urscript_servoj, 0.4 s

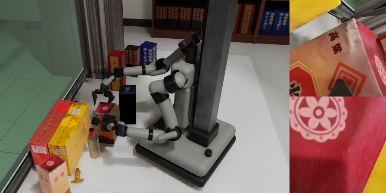R joints -36 -14 -40 -60 -47 -17 -75, 523 222 285, -9 45 -89, 55 77 33, 90. L joints 34 10 44 -129 70 61 -24, 435 300 269, 90 -40 -18, -6 -52 85, 0. Torso joints 44. Base. Camera -605 1260 1379, 49 -66 -56, -80 -60 0
servoj([-0.6357, -0.2388, -0.7034, -1.0400, -0.8206, -0.2962, -1.3064]) # right
rq_move(0) # right
servoj([0.6013, 0.1675, 0.7730, -2.2441, 1.2255, 1.0561, -0.4119]) # left
rq_move(255) # left
set_torso([0.044])
set_base([0.000, 0.000, 0.0000])

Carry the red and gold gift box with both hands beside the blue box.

servoj([-0.6308, -0.2102, -0.7219, -1.1074, -0.8025, -0.2642, -1.3061]) # right
rq_move(1) # right
servoj([0.5972, 0.1809, 0.7545, -2.2526, 1.2398, 1.0828, -0.4386]) # left
set_base([0.000, 0.000, -0.0001])
